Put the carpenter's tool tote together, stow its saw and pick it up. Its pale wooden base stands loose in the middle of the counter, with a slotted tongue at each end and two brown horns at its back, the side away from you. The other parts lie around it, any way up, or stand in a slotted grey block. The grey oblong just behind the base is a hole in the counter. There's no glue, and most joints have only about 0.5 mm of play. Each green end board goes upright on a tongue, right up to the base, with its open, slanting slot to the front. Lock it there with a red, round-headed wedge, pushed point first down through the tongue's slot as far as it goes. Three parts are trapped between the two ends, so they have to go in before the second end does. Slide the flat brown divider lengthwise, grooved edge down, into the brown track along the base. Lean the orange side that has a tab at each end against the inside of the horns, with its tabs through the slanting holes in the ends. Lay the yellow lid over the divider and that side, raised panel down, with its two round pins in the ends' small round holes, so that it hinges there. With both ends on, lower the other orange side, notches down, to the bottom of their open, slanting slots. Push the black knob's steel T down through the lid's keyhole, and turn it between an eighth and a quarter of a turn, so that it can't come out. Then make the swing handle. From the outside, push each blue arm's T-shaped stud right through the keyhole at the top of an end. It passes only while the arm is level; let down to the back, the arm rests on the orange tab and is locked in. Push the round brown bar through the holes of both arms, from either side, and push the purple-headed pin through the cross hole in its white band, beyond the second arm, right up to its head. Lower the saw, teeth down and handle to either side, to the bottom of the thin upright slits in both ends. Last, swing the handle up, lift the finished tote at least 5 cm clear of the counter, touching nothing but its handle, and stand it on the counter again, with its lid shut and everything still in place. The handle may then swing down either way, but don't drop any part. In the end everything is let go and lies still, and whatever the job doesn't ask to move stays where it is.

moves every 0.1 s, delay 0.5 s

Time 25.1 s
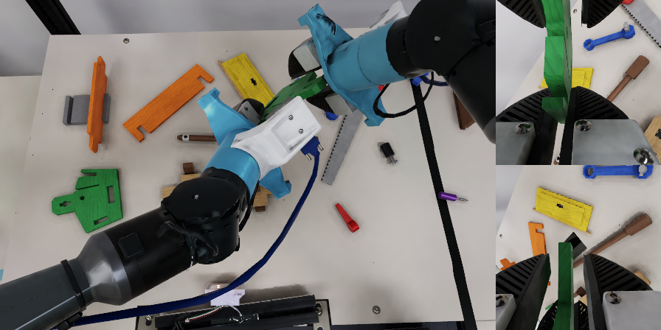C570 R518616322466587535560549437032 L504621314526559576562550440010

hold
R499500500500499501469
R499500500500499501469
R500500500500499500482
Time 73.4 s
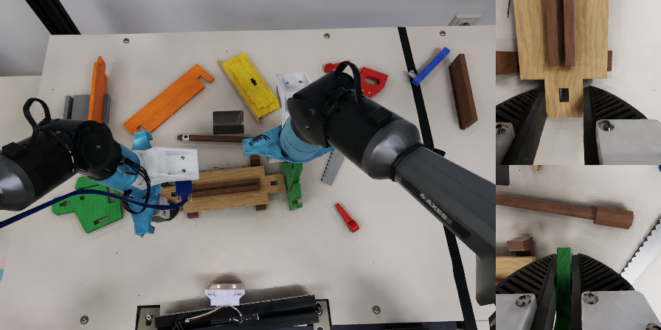C570 R516646304497599517600501510010 L465657289528596502513498401032

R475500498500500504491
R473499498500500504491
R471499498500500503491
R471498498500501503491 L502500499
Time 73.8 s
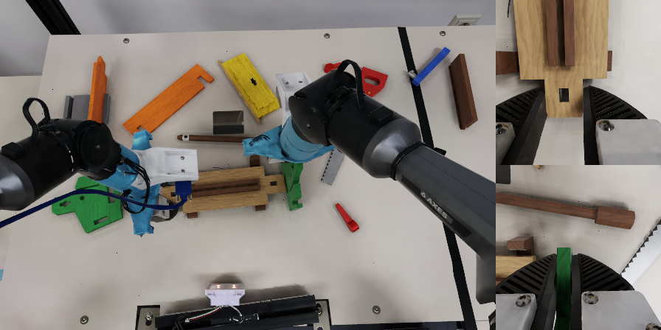C570 R516646304497599516599502510010 L465657289528596502512499401032

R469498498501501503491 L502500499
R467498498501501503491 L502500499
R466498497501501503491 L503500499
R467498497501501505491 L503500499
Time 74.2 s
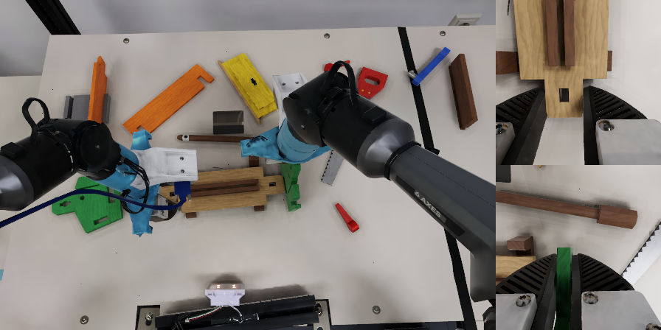C570 R515646304498599516599500511010 L464657290528596502512499401032

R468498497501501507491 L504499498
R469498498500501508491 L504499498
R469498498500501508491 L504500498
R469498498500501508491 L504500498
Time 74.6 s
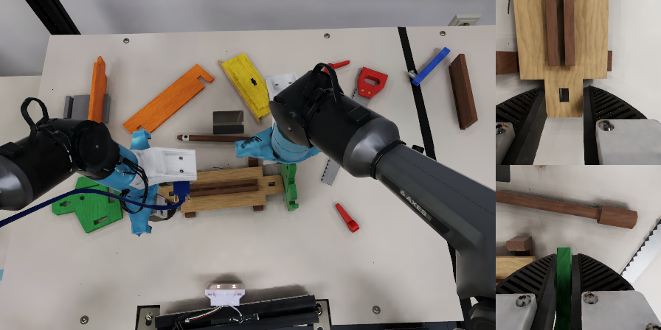C570 R514646304503599516599495511010 L464658290527596502511499401032

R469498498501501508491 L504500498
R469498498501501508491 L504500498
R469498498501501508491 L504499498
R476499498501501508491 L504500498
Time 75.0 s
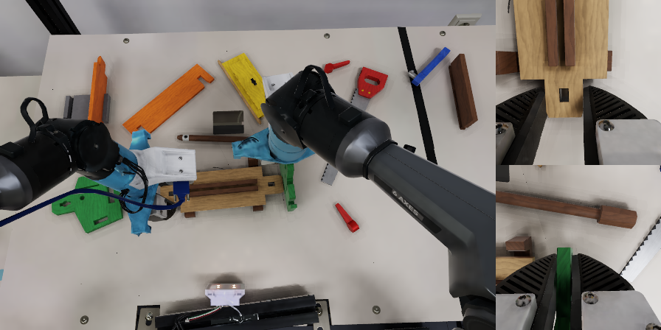C570 R514646304505599516599493511010 L464658290527596502511499401032

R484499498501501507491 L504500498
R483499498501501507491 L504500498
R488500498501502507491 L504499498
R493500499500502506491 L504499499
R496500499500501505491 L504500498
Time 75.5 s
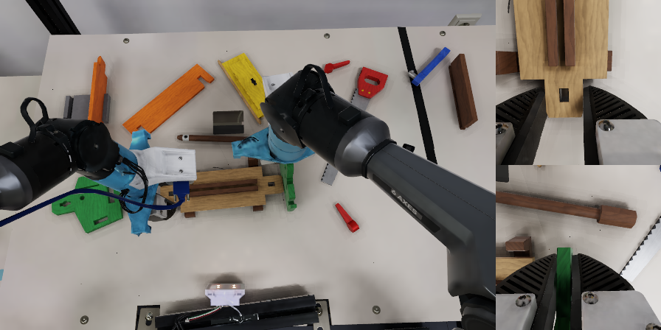C570 R514646304506599516599493510010 L464658290527596502511499401032

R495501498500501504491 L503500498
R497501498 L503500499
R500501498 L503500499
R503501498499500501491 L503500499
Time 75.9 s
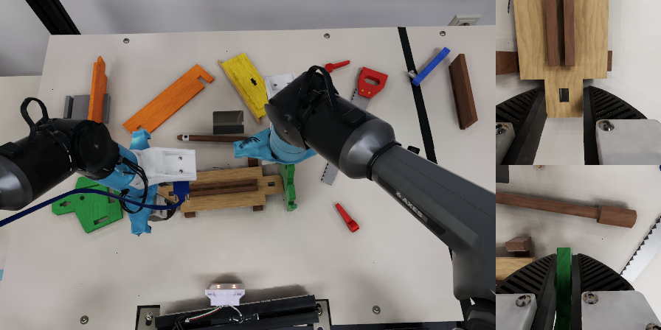C570 R514646304504599517599495509010 L464658290527596502511499401032

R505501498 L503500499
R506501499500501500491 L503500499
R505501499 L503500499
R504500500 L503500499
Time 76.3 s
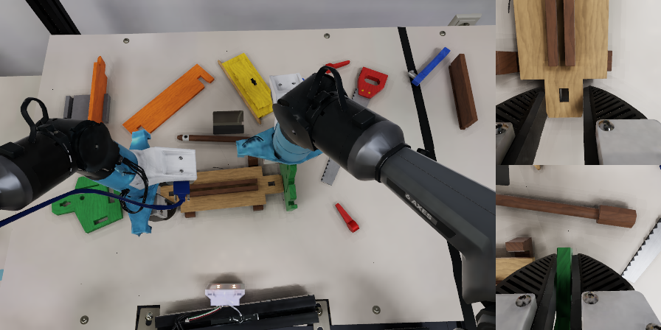C570 R515646304501598517600498508010 L464658290527596502512499401032

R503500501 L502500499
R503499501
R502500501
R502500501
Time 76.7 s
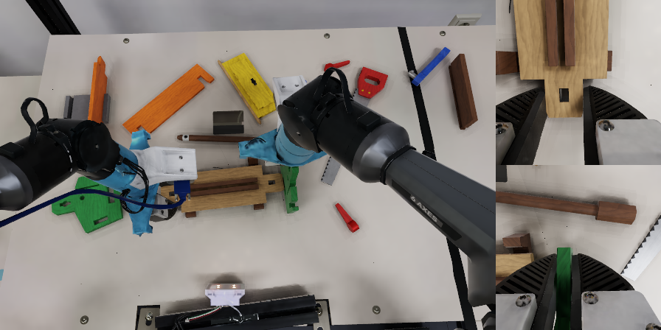C570 R515647303500599517600499507010 L464657290528596503513499401032

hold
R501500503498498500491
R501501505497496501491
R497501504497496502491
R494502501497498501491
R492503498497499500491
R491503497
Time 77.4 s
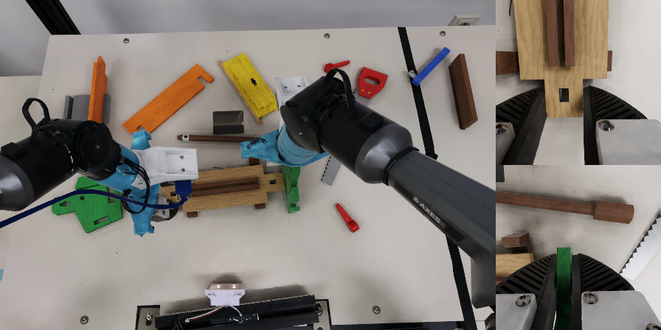C570 R516647303500599517600499507010 L465657290528596503514499401032

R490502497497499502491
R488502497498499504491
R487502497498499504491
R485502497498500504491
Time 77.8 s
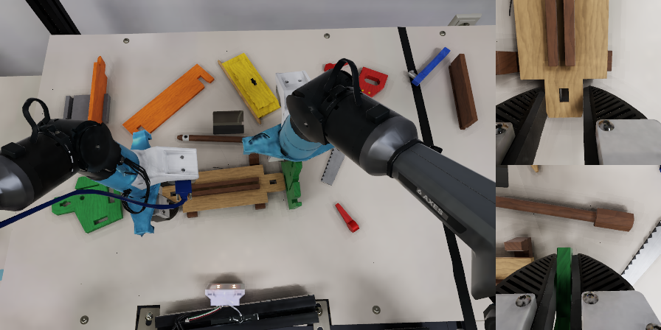C570 R516646305497599516600501509010 L465657290528596503514499401032

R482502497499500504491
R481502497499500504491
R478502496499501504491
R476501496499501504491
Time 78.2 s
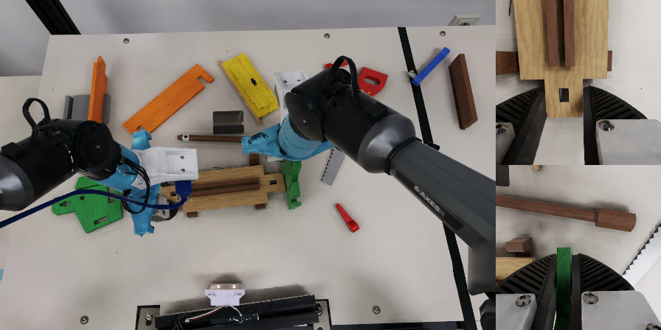C570 R515646305497599515599501510010 L465657290528596503513499401032

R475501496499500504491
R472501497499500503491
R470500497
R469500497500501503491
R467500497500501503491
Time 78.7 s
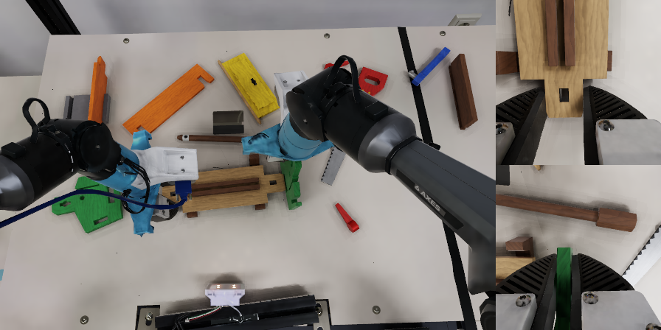C570 R515647305497599515599501510010 L465657290528596503513499401032

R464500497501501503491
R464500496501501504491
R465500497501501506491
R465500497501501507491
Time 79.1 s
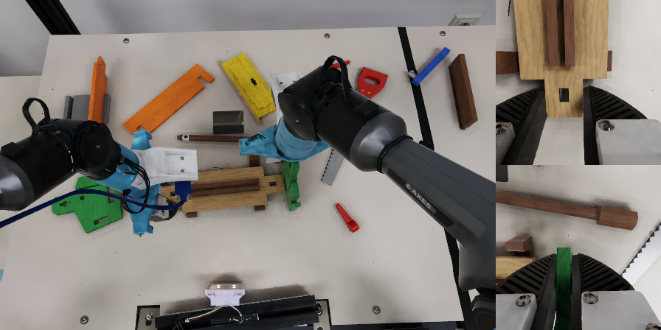C570 R515647304500599514599498511010 L465658290528596503512499401032

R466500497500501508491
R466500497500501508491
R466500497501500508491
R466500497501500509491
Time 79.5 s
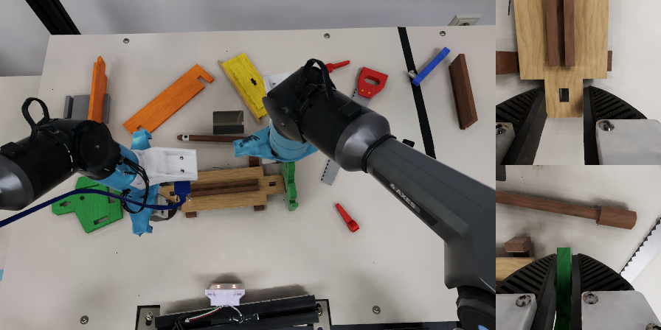C570 R515647304506599514599493511010 L464658290528596503511499401032

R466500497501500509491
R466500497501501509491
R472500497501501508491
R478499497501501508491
